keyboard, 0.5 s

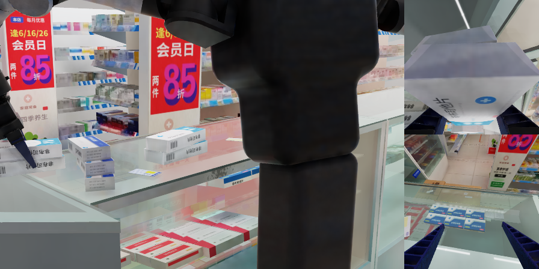R 343 87 1511, -68 55 49, 58 -1 82, 103. L -381 276 1022, 35 93 15, -39 0 92, 66. Camera 297, 0 21 98, 100 0 0

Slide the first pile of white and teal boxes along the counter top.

L> r2 x6
